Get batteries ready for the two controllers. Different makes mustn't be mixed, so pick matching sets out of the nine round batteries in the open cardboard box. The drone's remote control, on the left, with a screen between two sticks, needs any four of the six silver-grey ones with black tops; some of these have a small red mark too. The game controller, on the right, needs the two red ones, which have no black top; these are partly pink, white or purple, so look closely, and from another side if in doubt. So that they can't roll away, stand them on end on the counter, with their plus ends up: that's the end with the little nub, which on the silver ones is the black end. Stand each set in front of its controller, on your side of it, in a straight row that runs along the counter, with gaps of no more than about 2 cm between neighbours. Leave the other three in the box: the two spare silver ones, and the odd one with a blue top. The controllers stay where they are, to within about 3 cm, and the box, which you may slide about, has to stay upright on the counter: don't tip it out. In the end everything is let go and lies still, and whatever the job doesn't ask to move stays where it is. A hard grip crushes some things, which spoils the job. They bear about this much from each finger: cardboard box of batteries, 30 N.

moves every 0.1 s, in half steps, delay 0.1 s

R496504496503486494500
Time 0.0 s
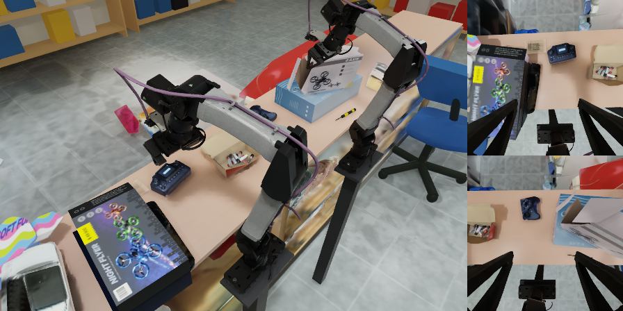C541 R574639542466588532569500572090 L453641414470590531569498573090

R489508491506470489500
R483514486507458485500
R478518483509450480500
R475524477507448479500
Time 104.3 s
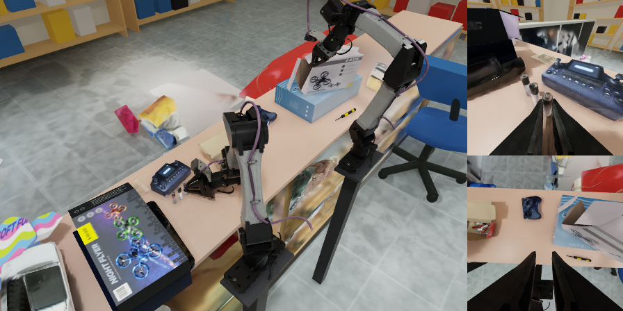C541 R573640542466589531564498577023 L452705443404528495494498600013

R455536463504448479500 L510494504499502496509
R452542457504448479500 L516484504
R445548453504448479500 L523470506
R441548454506450480500 L530456513508500503500
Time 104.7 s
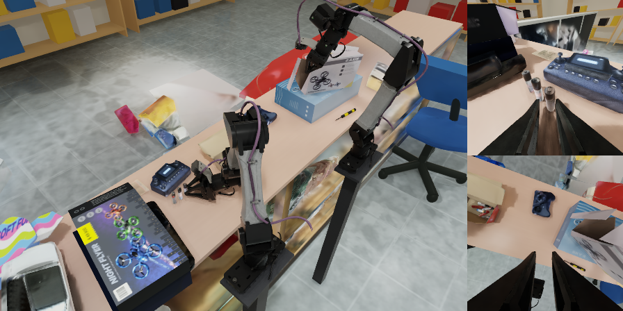C541 R566644535466591524540491591023 L454707442405532494495505600024

R456536470506464486500 L522454514513498504500
R455536471507468487500 L515438507513496504500
R451538467507468487500 L510428499511494506500
R451538467504468487500 L508426500510496507500
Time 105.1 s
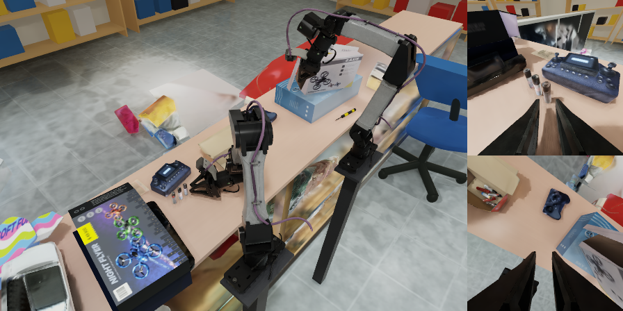C541 R559649529468593519520487597023 L458704443406533495496504600024

R445544461504468487500 L507418496508502503500
R444544463506468486500 L506412489504508496500
R444544460507468487500 L504412484501510493500
R442546458504466487500 L502418482496516487500
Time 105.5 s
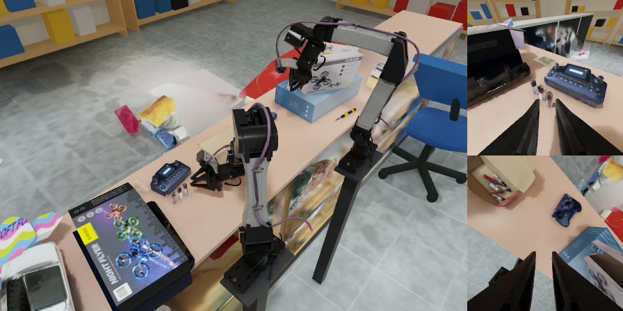C541 R550654523471595516502484599023 L459693442406534498498500600024

R444546460506468489500 L500430477492520483500
R442546458504468487500 L497436472487522481500
R438546454506466486500 L495432472488522479500
R438546454507466487500 L493432473488524479500
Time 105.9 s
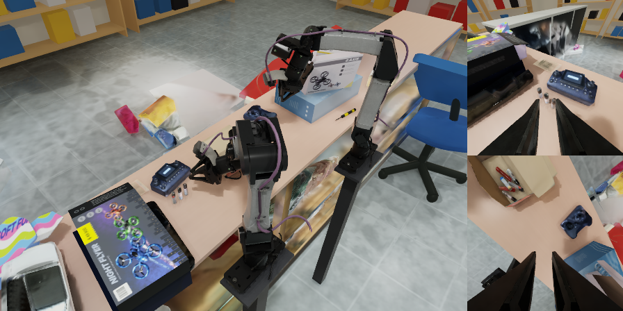C541 R541661516475596512484483597023 L459682438410542506507502600024

R437538455507468490500 L495436472486526477500
R434534455507466493500 L495434472486528477500
R433534457506466492500 L493430473489528477500
R434536455506466492500 L495426477492528477500
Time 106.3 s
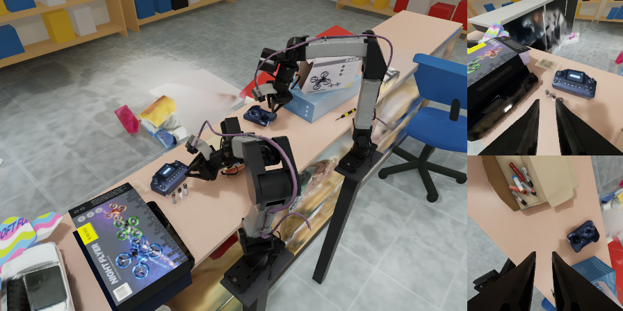C541 R531668508480597511466483593023 L458674432416553512518507598024

R435540454506464489500 L493422476492530477500
R437540453506464489500 L495422474492532477500
R443538456506466489500 L497428475493530479500
R444540454506464489500 L500428475493532476500
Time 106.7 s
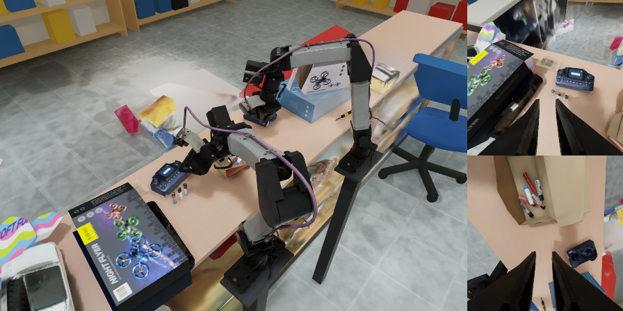C541 R521675501483598510450483585023 L456664426425564517529508595024

R445542453506462486500 L499428473493534476500
R452540457506464486500 L499432476496532479500
R457544456506462483500 L503432477496536479500
R461548454506458480500 L506434477496538476500
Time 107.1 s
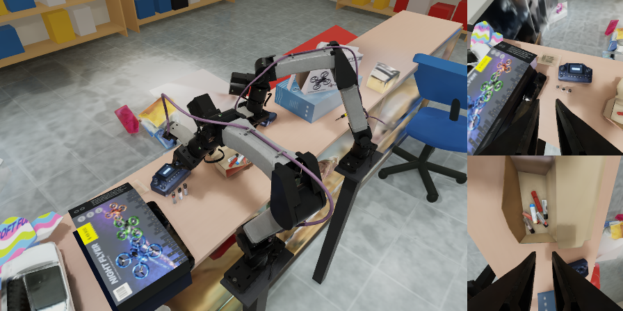C541 R509680494484598509436483575023 L453655421437575521540508591024

R472538463504464482500 L504442484497534480500
R475542463504460479500 L507446487496536479500
R482542464507460476500 L511454489496538476500
R485536470507464479500 L509456492499532482500
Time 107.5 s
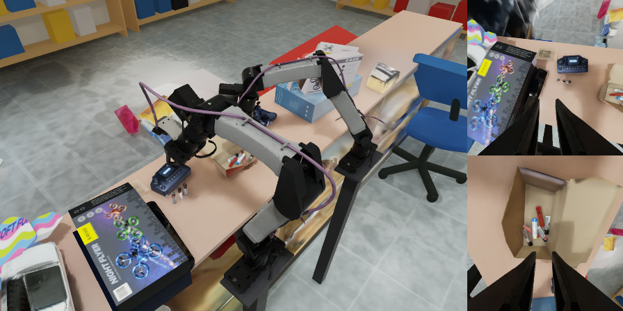C541 R501686489487599509423484562023 L452648416451583525552505585024

R496540470506464477500 L510458493500530483500
R505536476506466475500 L516466496499530484500
R502532479506466477500 L509464497500528486500
R506530483504472479500 L509468497502522490500
